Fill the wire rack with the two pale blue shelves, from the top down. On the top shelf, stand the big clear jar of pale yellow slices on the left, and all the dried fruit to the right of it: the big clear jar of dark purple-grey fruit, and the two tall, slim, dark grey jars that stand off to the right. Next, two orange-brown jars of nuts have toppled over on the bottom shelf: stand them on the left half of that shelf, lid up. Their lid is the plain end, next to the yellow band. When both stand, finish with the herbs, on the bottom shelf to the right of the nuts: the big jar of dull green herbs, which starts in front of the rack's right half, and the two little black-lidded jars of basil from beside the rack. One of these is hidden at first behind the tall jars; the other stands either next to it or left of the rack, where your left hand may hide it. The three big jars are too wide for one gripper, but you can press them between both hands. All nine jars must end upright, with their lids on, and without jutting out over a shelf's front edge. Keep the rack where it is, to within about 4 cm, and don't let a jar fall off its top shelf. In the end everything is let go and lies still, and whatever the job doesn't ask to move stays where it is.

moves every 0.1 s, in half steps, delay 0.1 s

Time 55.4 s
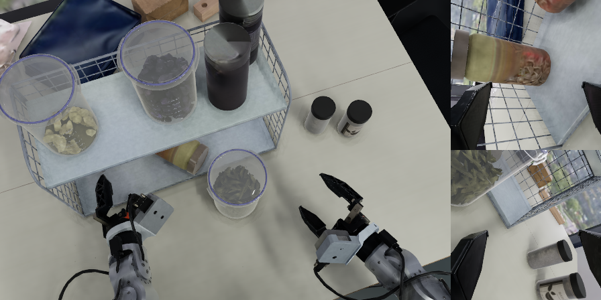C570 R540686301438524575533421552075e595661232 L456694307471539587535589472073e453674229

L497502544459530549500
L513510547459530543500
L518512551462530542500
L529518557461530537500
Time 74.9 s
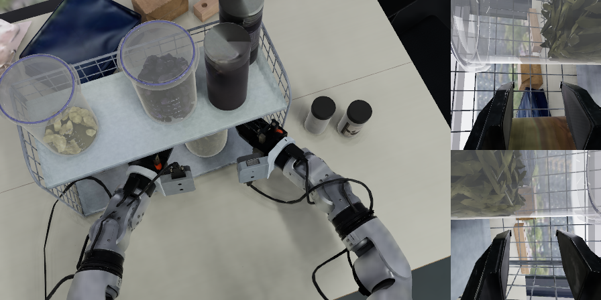C570 R509690338431516570499402522043e566675268 L479689331533515593506598482043e460665247

R530490421495504507517 L516490436503500499529
R540486410493506513500 L524482426504502495510
R571486432479514531500 L509478414501496490500
R591488458468520544500 L499474408501492485500
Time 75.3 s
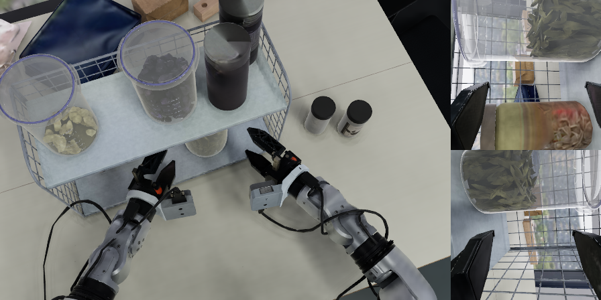C570 R516692325432518571503404527065e575678257 L480690319532517593507598480078e451667236

R607496487458526553500 L474472406499484478500
R607502498457528557500 L459474407499478472500
R612508508453530560500 L447474405498474470500
R620514515451532561500 L447474405499474468500
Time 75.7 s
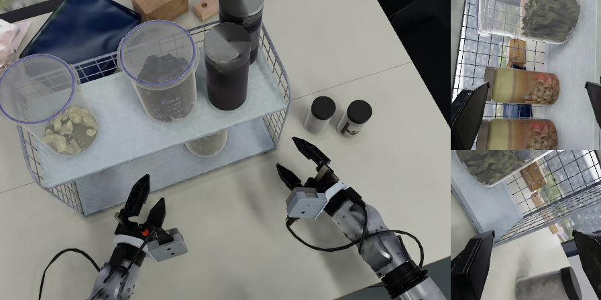C570 R536692322440518578541423549065e583677246 L472690299521519596524594476079e444665217

R622516522451532566500 L447472403500476470500
R621518524451534567500 L449472404500476470500
R617522524452534564500 L454472409499478472500
R610524524453532560500 L453474416499478472500
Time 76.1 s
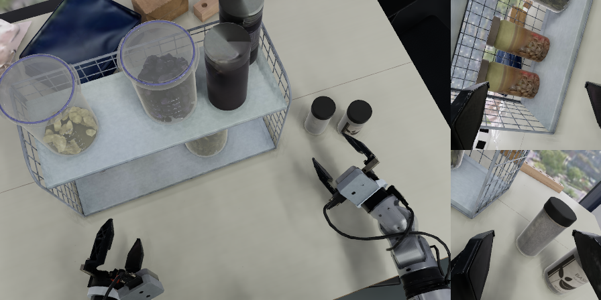C570 R552694325447519583571455555065e584676244 L462689283509521597541589477079e441657203

R598526522460528554500 L460476433500482477500
R588524521466526549500 L467480444501484479500
R567522513473520535500 L479484463502488484500
R553520506479516522500 L485490471500492487500
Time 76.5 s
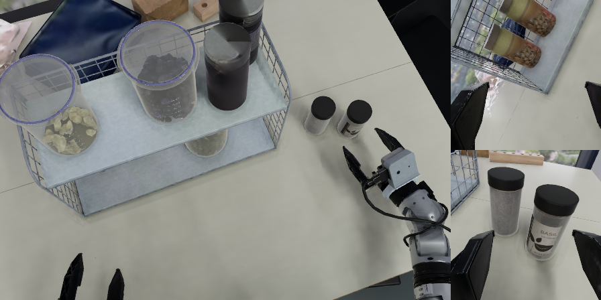C570 R568696331455521587589496546065e583676246 L454686269499523597555582482079e441642197

R530516498488508511500 L493494485500496494500
R518512496492504504500 L497500490
R510508495 L499504496
R508508496 L499506496
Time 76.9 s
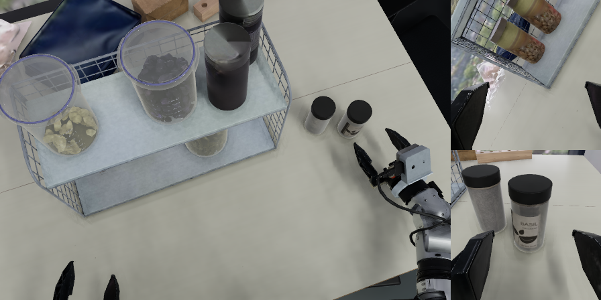C570 R571697331457522587590503544065e583676248 L453684268498521598558580484079e441639198

R506508496 L500506494
R506508496 L499504496
R506508496
R506506496
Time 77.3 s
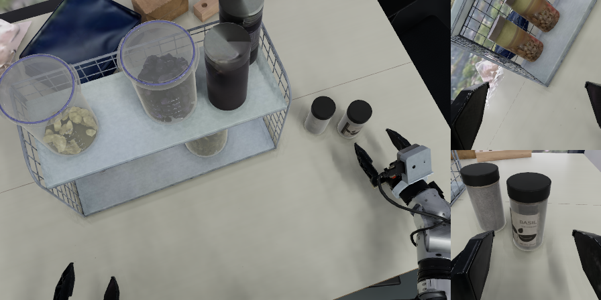C570 R572697331457523587590503543065e584676248 L453685268498522597558580483079e441639198

R503504497
hold
hold
hold
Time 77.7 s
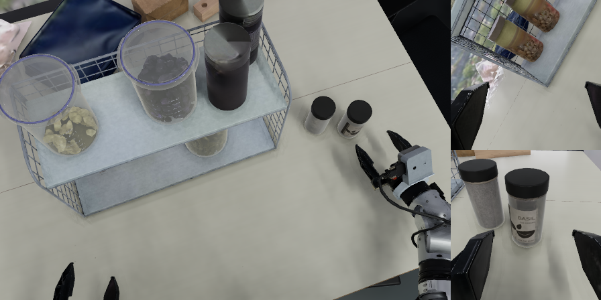C570 R572698331457524587590503543065e583676249 L453685268498523597557580483079e441639198

R489504519
R477510541
R470518555
R469528553
R475530540
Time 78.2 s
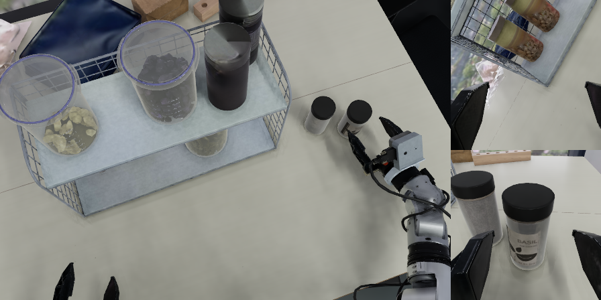C570 R568698340457522588590503543065e579676256 L453685268498523597557580483079e441639198

R481526529
R489520513
R490514503
R490508499
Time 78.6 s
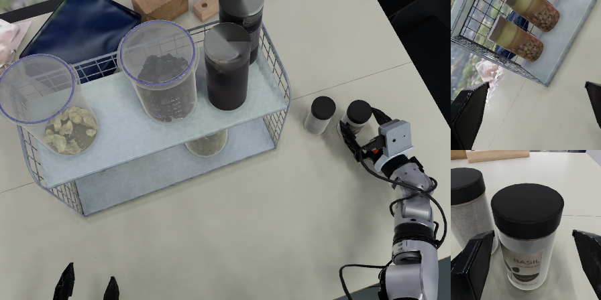C570 R567701343459524588591503542065e575675262 L453685268498523597557580483079e441639198

R489502500
R489502500
R489502500
R491500501
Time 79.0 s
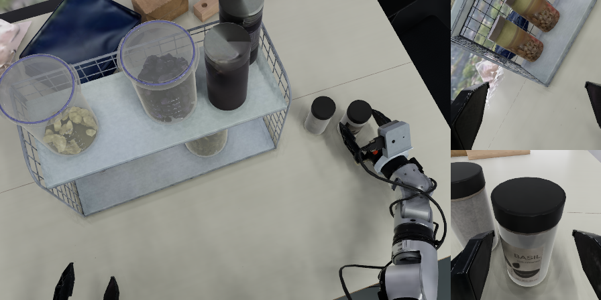C570 R566701343458525587590503543065e574675262 L453685268498523597557580483079e441639198

R493500502
R496498501
hold
hold
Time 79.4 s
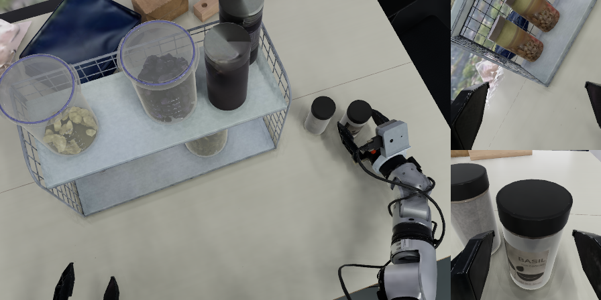C570 R565701344457524587590503544065e574675262 L453685268498523597557580483079e441639198

hold
hold
R500502500500500500466
R500502500500500500466
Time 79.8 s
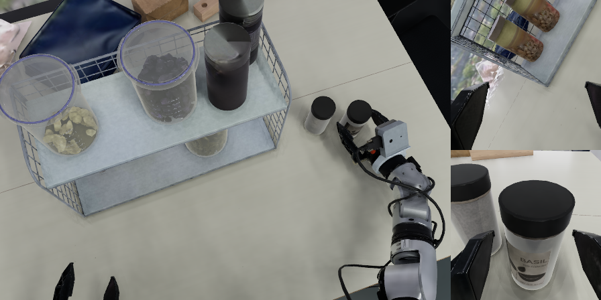C570 R565701343457524587590503544052e574675262 L453685268498523597557580483079e441639198

R500502500500500500479
R500500500500500500489
R500500500500500500489
R500500500500500500489
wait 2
R494478487500504500490
R487456472500508500490
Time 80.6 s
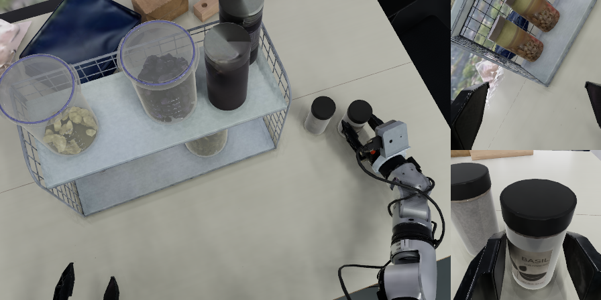C570 R565701343458525587590502543043e576676259 L453685268498523597557580483079e441639198

R457450449502512501490
R431448442506518502490
R406452441509516503490
R399460445508514503490
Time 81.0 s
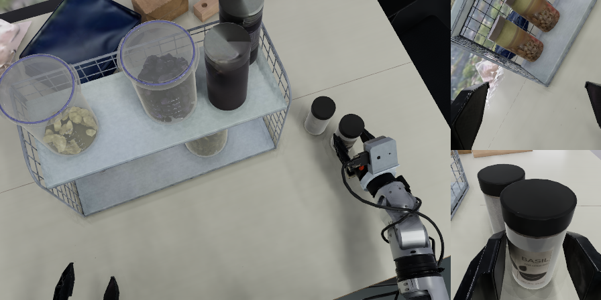C570 R556697332467527590594502534043e579680247 L453685268498523597557580483079e441639198

R390472446506512500490
R382484443503510499490
R380488445503508497490
R376494443503506497490
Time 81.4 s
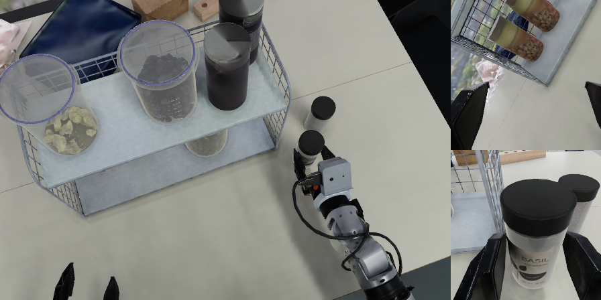C570 R535694323472526593596504528043e572686242 L453685268498523597557580483079e441639198

R376492448503506497490
R376494448503506497490
R373496451501506496490
R372498455503506497490
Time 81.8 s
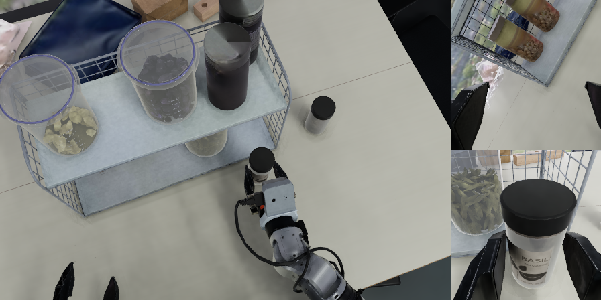C570 R513693315476525594597503524043e560690242 L453685268498523597557580483079e441639198

R420502469502504494490e437506503 Le501504498
R462502482e477500505 Le501504498
R460496488503504499490
R461494490e473498512 Le499502502
